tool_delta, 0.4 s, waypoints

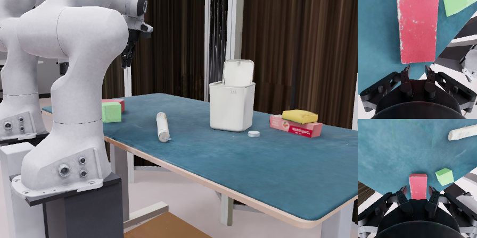R -230 111 1539, -19 98 4, -11 2 -99, 65. L -505 264 1573, 4 94 -35, -7 -34 -94, 43. Camera 324, 0 22 97, 100 0 0

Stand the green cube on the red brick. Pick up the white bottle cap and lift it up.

R493502439498500499499 L507523490500498496541
